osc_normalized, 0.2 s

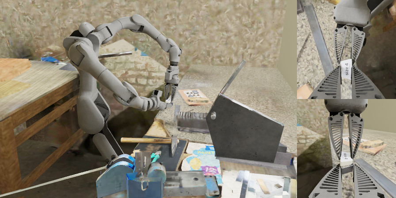R 457 299 15, 44 83 -33, 88 -47 0, 36. L 466 324 48, -9 -16 -98, -94 34 3, 30. Camera 533 -1766 812, -10 93 -34, 99 10 0

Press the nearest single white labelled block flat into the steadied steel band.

[0.000, 0.000, 0.000, 0.000, 0.000, 0.000, 1.00, 0.006, 0.001, -0.008, 0.000, 0.000, 0.000, 1.00]
